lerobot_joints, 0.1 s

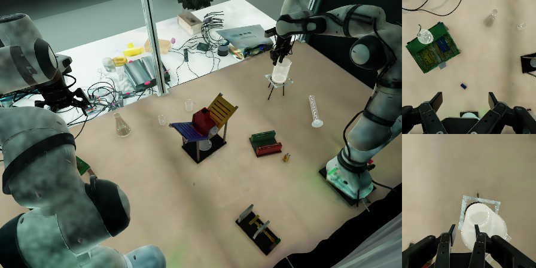R joints -1 16 -4 -101 1 115 -7, 627 -575 259, -1 0 -100, 2 -100 0, 39. L joints -1 -5 -4 -92 0 85 -1, 514 494 498, -6 0 -100, -4 -100 0, 88. Camera -189 381 1154, 52 -29 -80, -49 -87 0
{"right_j1.pos": -0.7, "right_j2.pos": 16.0, "right_j3.pos": -4.3, "right_j4.pos": -100.8, "right_j5.pos": 1.1, "right_j6.pos": 115.4, "right_j7.pos": -6.8, "right_grip.pos": 44, "left_j1.pos": -0.9, "left_j2.pos": -5.0, "left_j3.pos": -3.9, "left_j4.pos": -92.4, "left_j5.pos": 0.1, "left_j6.pos": 85.5, "left_j7.pos": -1.3, "left_grip.pos": 100}

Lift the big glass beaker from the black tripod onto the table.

{"right_j1.pos": -0.6, "right_j2.pos": 15.6, "right_j3.pos": -4.2, "right_j4.pos": -103.5, "right_j5.pos": 1.3, "right_j6.pos": 117.6, "right_j7.pos": -6.7, "right_grip.pos": 45, "left_j1.pos": -0.9, "left_j2.pos": -5.0, "left_j3.pos": -3.9, "left_j4.pos": -92.4, "left_j5.pos": 0.1, "left_j6.pos": 85.5, "left_j7.pos": -1.3, "left_grip.pos": 100}
